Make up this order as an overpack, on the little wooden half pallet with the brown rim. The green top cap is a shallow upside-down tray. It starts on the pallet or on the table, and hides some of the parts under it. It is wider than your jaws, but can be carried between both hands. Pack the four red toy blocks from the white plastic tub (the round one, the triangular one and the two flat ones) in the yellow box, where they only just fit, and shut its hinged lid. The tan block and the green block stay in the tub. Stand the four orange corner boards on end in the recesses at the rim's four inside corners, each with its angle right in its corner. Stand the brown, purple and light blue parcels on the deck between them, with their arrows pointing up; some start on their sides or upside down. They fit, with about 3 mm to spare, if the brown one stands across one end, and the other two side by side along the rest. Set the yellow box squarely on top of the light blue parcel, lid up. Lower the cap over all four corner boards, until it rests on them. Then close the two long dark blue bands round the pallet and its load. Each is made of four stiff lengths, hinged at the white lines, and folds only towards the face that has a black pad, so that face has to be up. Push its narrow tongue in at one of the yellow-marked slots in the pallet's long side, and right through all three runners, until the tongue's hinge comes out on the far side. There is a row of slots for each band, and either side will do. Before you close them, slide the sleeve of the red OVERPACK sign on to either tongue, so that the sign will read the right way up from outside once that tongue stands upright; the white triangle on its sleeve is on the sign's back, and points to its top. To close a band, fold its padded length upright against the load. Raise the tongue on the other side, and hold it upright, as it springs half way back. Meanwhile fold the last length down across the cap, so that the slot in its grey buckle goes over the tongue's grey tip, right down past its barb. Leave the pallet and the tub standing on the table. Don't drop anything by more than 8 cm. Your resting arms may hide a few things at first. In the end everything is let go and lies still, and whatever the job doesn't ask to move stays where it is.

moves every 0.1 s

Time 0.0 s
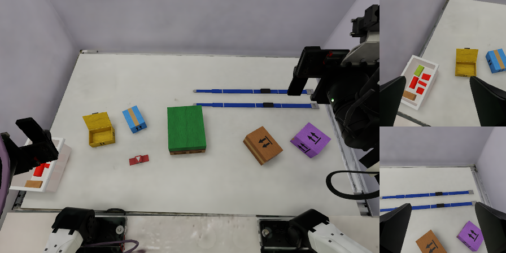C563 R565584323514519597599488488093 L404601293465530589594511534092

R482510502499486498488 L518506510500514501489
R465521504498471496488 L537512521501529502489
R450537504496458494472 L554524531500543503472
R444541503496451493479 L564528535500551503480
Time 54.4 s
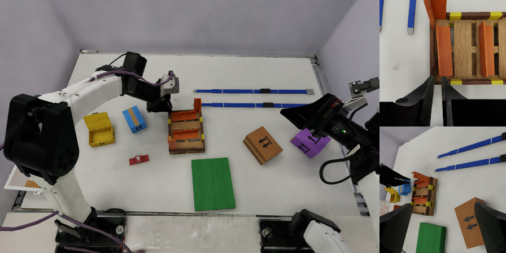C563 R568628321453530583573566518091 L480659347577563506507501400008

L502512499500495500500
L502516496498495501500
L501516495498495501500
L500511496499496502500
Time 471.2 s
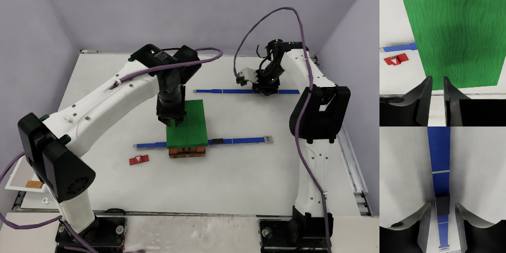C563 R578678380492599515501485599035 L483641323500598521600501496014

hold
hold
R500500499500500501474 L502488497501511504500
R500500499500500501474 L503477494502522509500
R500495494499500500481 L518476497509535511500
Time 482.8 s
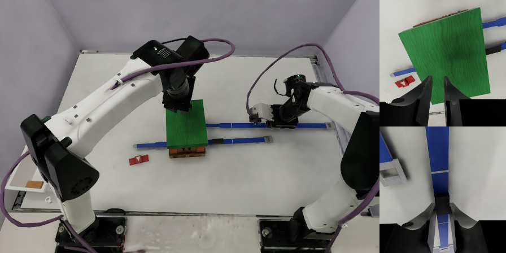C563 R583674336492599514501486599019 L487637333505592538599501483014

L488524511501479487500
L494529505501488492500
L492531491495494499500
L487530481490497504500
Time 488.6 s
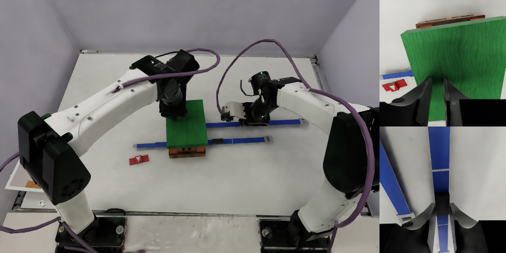C563 R557672338486598512496487599020 L484647333504593536600498495014

R478501509501499510500 L478550480486500514500
R480501509500499509500 L478550480486500514500
R481502508500499509500 L478550480486500514500
R480502506500499509500 L478550480486500514500
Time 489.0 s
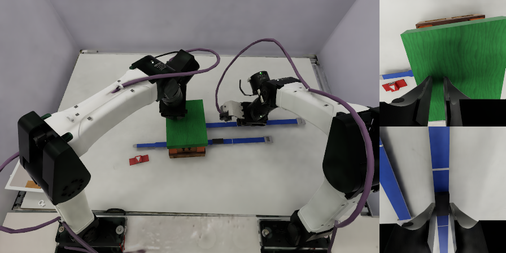C563 R555673338482598512495487599019 L484647333504593536600498495014

R480502504500499510500 L478550480486500514500
R479502503499499510500 L478550480486500514500
R479503501499499511500 L478550480486500514500
R479503500499499511500 L478550480486500514500
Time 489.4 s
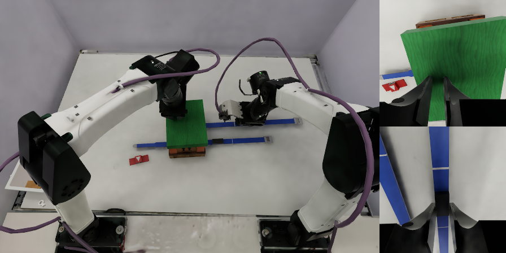C563 R552673338477597512495487599019 L484647333504593536600498495014

R479503498499499511500 L478550480486500514500
R481503498498499509500 L478551480486500514500
R481502498498499509500 L478550480486500514500
R480501499499499510500 L478550480486500514500
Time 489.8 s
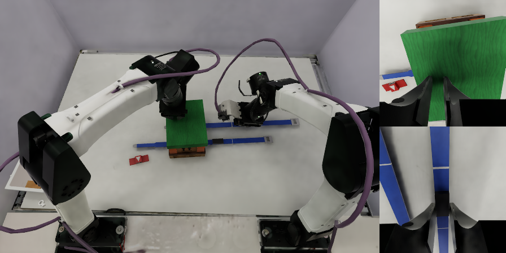C563 R550673338473596511495487599019 L484647333504593536600498495014

R479500499499498511500 L478550480486500514500
R478500499499498511500 L478550480486500514500
R478499500499498512500 L478550480486500514500
R477499499499499512500 L478550480486500514500
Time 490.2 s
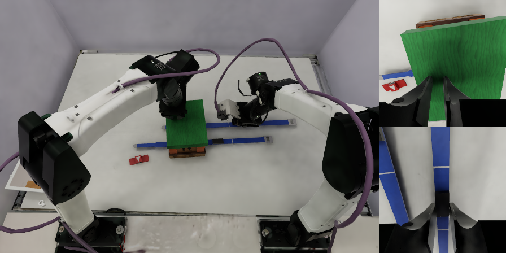C563 R547673338467594511495487599019 L484647333504593536600498495014

R479500499499499511500 L478550480486500514500
R479501499498499510500 L478550480486500514500
R479500499498499510500 L478550480486500514500
R478501499498499511500 L478550480486500514500
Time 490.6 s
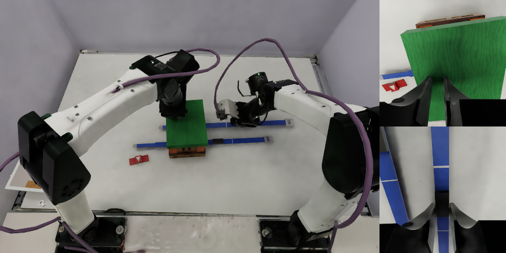C563 R545673337463592510496487599019 L484647333504593536600498495014

R477502499498499511500 L478550480486500514500
R476503498498498511500 L478550480486500514500
R476504498497498511500 L478551480486500514500
R476504498497498511500 L478550480486500514500
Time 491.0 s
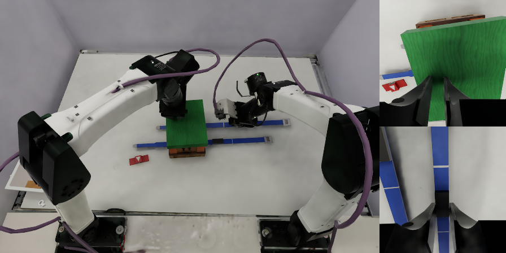C563 R542673337460591510496487599019 L484647333504593536600498495014

R478504498497499510500 L478550480486500514500
R477505498497499510500 L478551480486500514500
R477505498497499510500 L478550480486500514500
R476505498497499510500 L478551480486500514500
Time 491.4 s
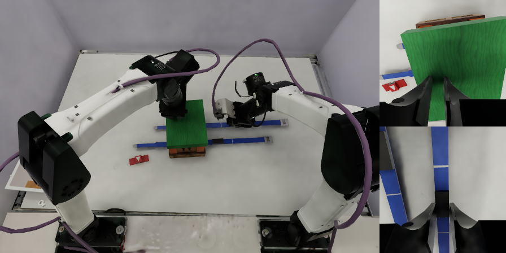C563 R539673337457590510496487599019 L484647333504593536600498495014

R476505498497498510500 L478550480486500514500
R476505498497498510500 L478550480486500514500
R475505498497498511500 L478550480486500514500
R475504498497499511500 L478550480486500514500
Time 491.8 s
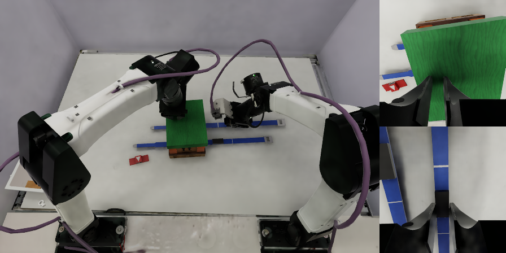C563 R536673337454588510496487599019 L484647333504593536600498495014

R477504498497499510500 L478550480486500514500
R477504498497499510500 L478550480486500514500
R477504498497498510500 L478550480486500514500
R476504498497498510500 L478550480486500514500
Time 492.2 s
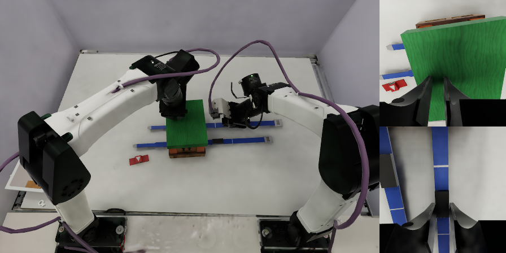C563 R534673337451587510496487599019 L484647333504593536600498495014

R475504498497498510500 L478550480486500514500
R475504498497498510500 L478550480486500514500
R476504497497498511500 L478550480486500514500
R476504497497498511500 L478550480486500514500
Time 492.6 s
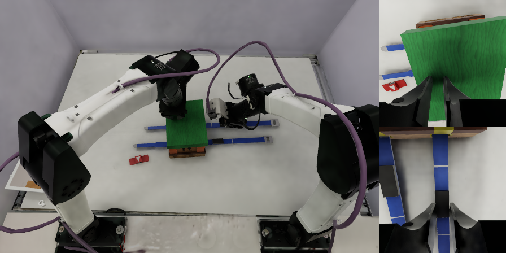C563 R531674337448585510496486599019 L484647333504593536600498495014

R477503497497499510500 L478550480486500514500
R476503497496498510500 L478550480486500514500
R476503497496498510500 L478550480486500514500
R476504497496498510500 L478550480486500514500
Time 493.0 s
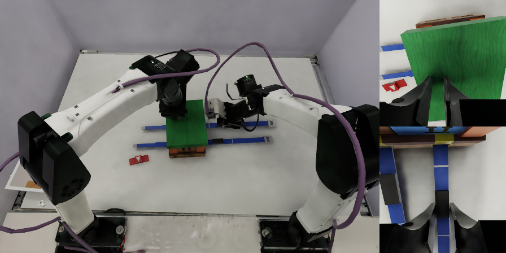C563 R528674337445583509496486599019 L484647333504593536600498495014

R476504496496498510500 L478550480486500514500
R475503496496497510500 L478551480486500514500
R475503495496497510500 L478550480486500514500
R478503496496498509500 L478550480486500514500
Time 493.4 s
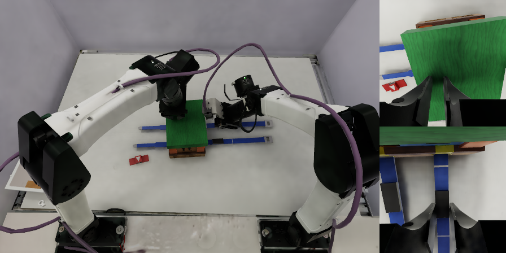C563 R525674337443582509496486599019 L484647333504593536600498495014

R482501498498498508500 L478550480486500514500
R485500500499498506500 L478551480486500514500
R489499503500499505500 L478550480486500514500
R489499503500499504500 L478550480486500514500
R489499503500499504500 L478550480486500514500
R489499502500499504500 L478550480486500514500
R489499503500499504500 L478550480486500514500
R490499502500499504500 L478550480486500514500
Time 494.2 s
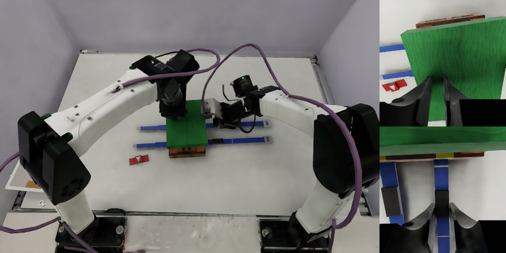C563 R524674337442581509495486599019 L484647333504593536600498494014

R490499503500499504500 L478550480486500514500
R492499503499499504500 L478550480486500514500
R494499503499499504500 L478550480486500514500
R496499502 L478550480486500514500
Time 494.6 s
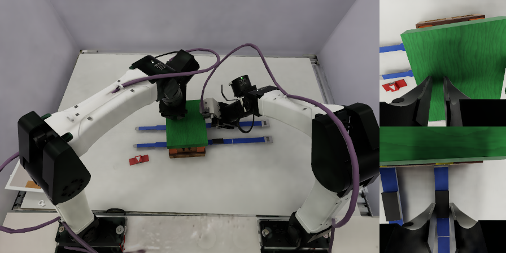C563 R522674337441580508495486599019 L484647333504593536600498494014

R497499502 L478550480486500514500
R499499502 L478550480486500514500
R500499502 L478550480486500514500
L478550480486500514500
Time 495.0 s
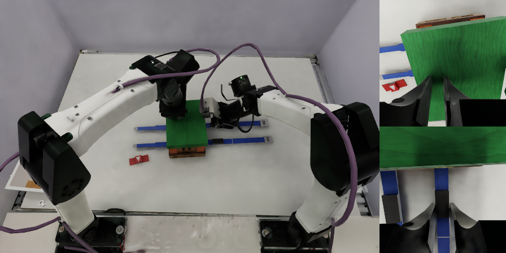C563 R521674337439579507495487599019 L484647333504593536600498494014

L478550480486500514500
L478550480486500514500
R500499501501500500517 L483533490492499510500
R500499501501500500517 L489515500498498506500
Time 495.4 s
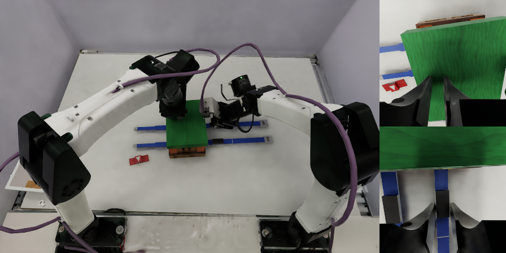C563 R521674337438578507494486599028 L484647333504593536600498494014

R507498497499500498514 L492505504502498504500
R515498493497500496500 L494495508505497502500
R521485491496499497500 L496486510507497501500
R526472489496498499500 L497475514510496499500
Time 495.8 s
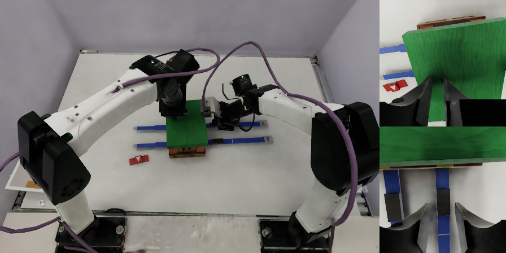C563 R522673337438578505495489599035 L484646333503593538600499495014

R529455491497501502500 L490477504510493499507
R528440491499504505500 L481482492509490499507
R530442490495517513516 L464497474509486499519
R532450488491528521516 L453510462511484499515
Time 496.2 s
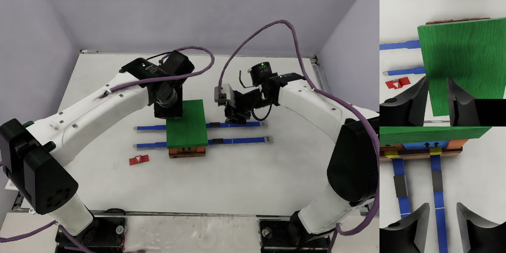C563 R530658337432572511504489599045 L478645329501591542600499501029

R538463482485537526525 L445520455512482499525
R540472479481540528515 L446524456513482499515
R537470482482540529524 L446529455511482500510
R535466485483540529515 L443539450507483503500
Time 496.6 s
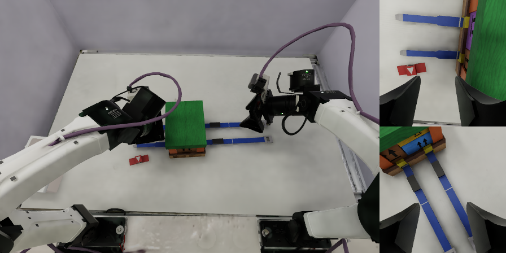C563 R543649331423556532543508590073 L461651313496587550599496515049

R535467485483540530524 L451541457505486504500
R535468485483540530515 L462533470508489501500
R536472485482540530510 L478533484507493502500
R537473485482540530500 L486539489503496504500
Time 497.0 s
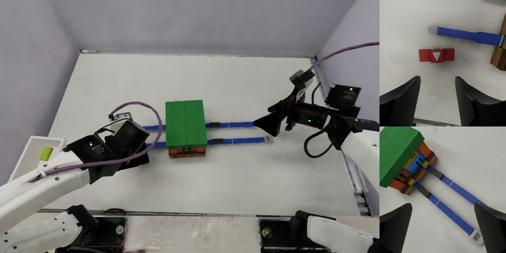C563 R554639326427539556568535564091 L450662301490586550597499522049

R541477488482543529500 L493530496502497504500
R545481490482546528500 L494520500502497503500
R537482491486538523500 L495509503503497502500
R530484493490531518500 L494506503503497502500
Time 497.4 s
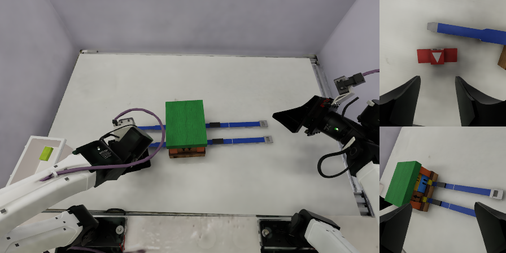C563 R565629322443529577574559532091 L450667301489586550598499522049

R519493497493520511500 L492507500502497503500
R513504500494514506500 L492507500502497503500
R510512502495510502500 L492507499502498503500
R509514503495509500500 L494505499
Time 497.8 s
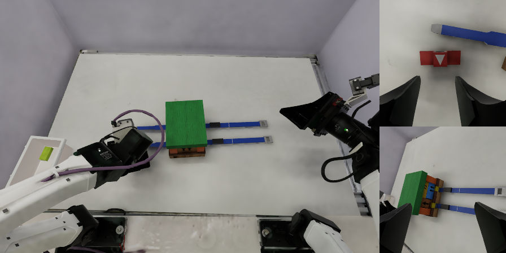C563 R566625321447526581571566525091 L449668301487585551597501524049

R509514503496508499500 L497502500
R509513503497507498500
R508511502498506498500
R507507502499505498500
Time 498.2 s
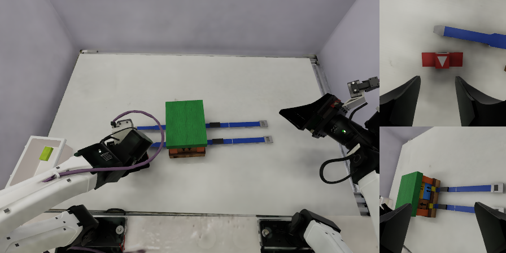C563 R567628321451529582572567519091 L448668301486584552597502524049

R505502502500503498500
R503499501
R501498500
R500498500
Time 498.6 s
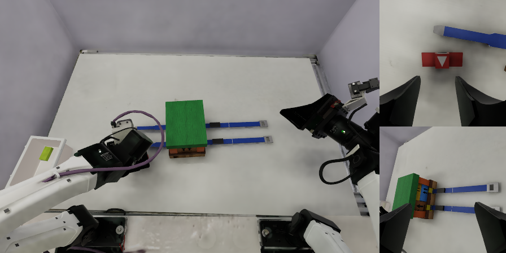C563 R568629321453530583573566517091 L448668301486584552597502524049

R500498500
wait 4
L502505506500501499500
L503509512500502499500
L504512516500503499500
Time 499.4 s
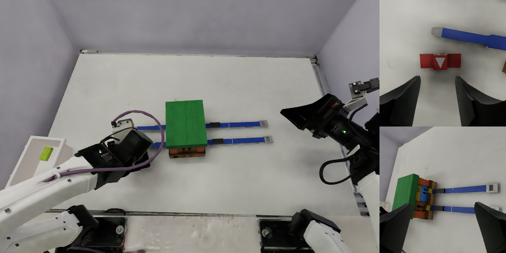C563 R569629321454530583573566517091 L449669302487584553597501524049

L504512514500503499500
L502512512
L501511509500501499500
L500511509
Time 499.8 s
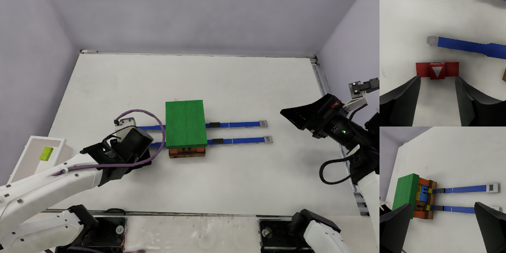C563 R569629321453530583573566517091 L449672305487583554597500523049

L499512508498499499500
L499512506
L499513504498500500500
L499512501
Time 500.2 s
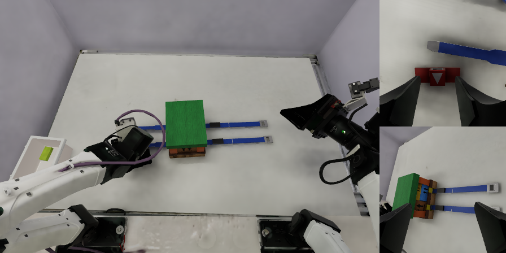C563 R568629321453530583573566518091 L449674306486584553597500525049

L500510501
L500506502
L501504503
L500504502
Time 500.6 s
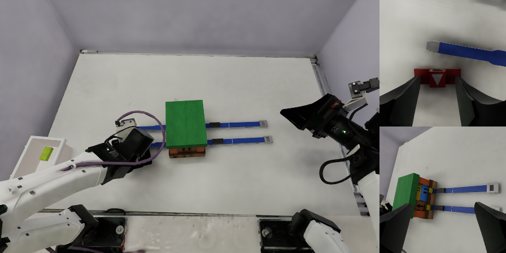C563 R568629321453530583573566518091 L449675306486583553597500524049

L500504501
L500504501
L500504501
L500502501
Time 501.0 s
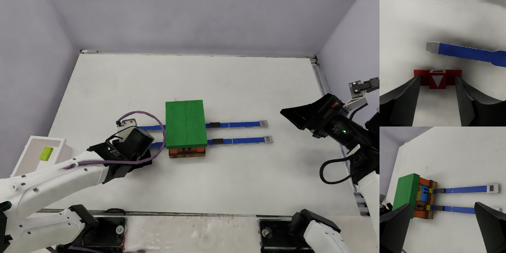C563 R568628321453530583573566518091 L449677306486584552597501524049

hold
hold
hold
hold
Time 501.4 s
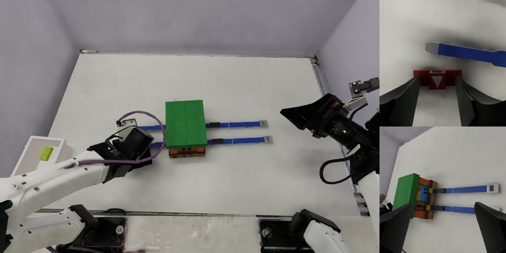C563 R568628321453530583573566518091 L449677306487584552597501523049

hold
L500499501500500500466
L500499501500499500466
L500499501500500500475
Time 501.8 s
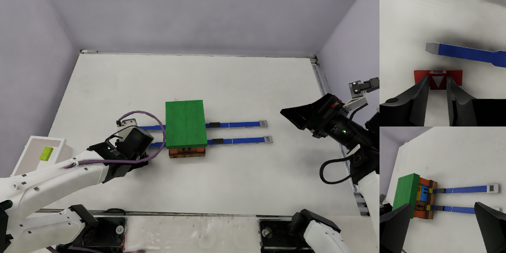C563 R568628321453530583573566518091 L449677306487584552597501523022

L501499501500500500493
L501499501500500500493
L501499501500500500493
L500493500499500501490
L499487498498501501490
L500472499497508502490
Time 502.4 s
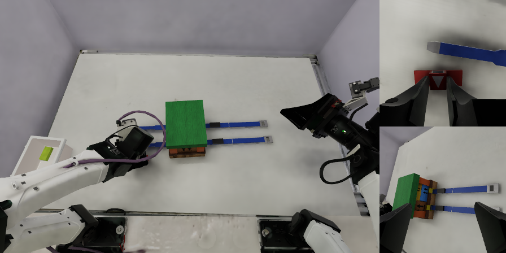C563 R568628321453530583573566518091 L448676306486585551597503523022

L502458500497514501490
L501452515502532500490
L499453528506548499490
L489469523502558501490
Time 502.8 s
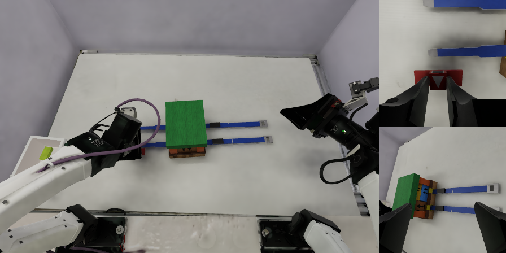C563 R568628321453530583573566518091 L446664311499585552600501500022

L487479518498563503490
L490481517499566502490
L493482518500566500490
L493488518501566499490
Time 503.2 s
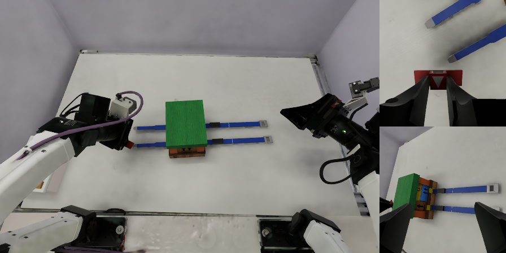C563 R568628321453530583573566518091 L439660318522587544587503451022

L493493517501566499490
L494499515500565498490
L493502515500565497490
L493504517500561496490
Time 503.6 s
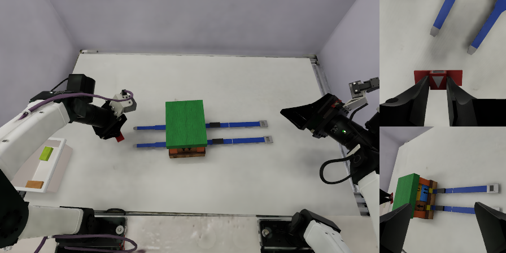C563 R568628321453530583573566518091 L433661327539589524548502412022

L493505518500557495490
L506511520503543495490
L519517520505531495490
L526523503502517495490
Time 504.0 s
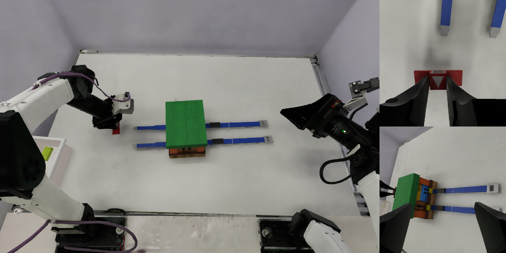C563 R568628321453530583573566518091 L431667334545589508512503401022

L526525494498509494490
L523517491498505494490
L517513489496503494490
L514507491497502495490
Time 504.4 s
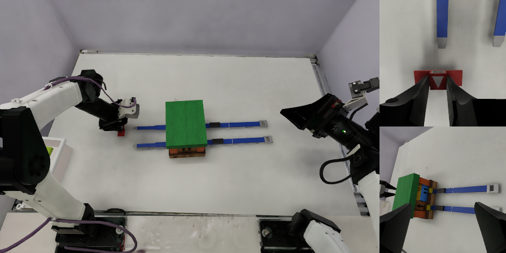C563 R568628321453530583573566518091 L433671334546589507508503400022

L513503492498502495490
L513503491497501495490
L513503490497501495490
L512502490497501495490
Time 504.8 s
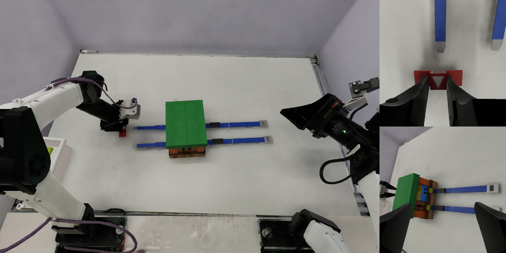C563 R568628321453530583573566518091 L435672334547588505507503400022

L508501493498501497490
L504499497
L501498499
hold
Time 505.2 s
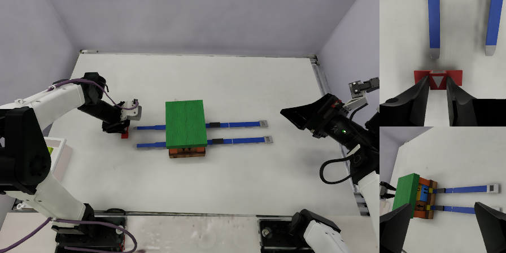C563 R568628321453530583573566518091 L437672333550587504506501400022

hold
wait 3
L502499501
L505498503501500499490
L508498505
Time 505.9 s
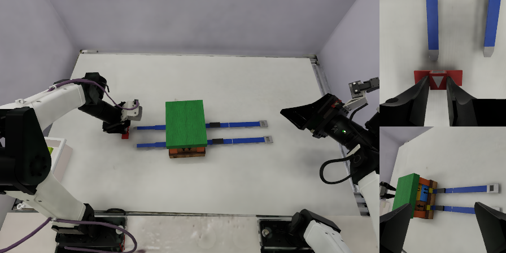C563 R568628321453530583573566518091 L438672332550587503505501400022

L506498505
L507499506
L507500506502500499490
L507500507
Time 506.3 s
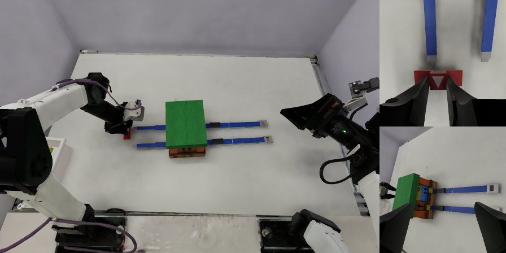C563 R568628321453530583573566518091 L439672332550587502505500400022

L505500507
L503500507
L501500507
L501500507
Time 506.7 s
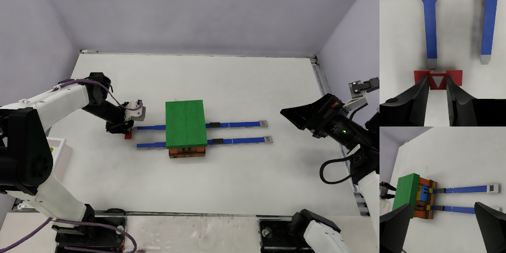C563 R568628321453530583573566518091 L440672332550586503504501400022

L501500507
L501500506
L501500505
L501500503
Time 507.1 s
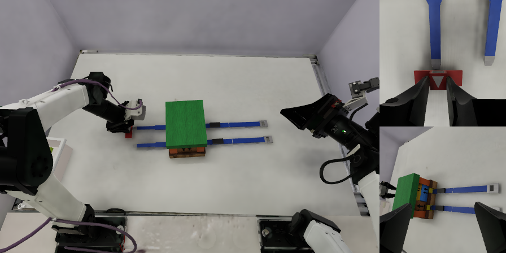C563 R568628321453530583573566518091 L440672333551586504505502400022

hold
hold
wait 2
L498501501
L497502502
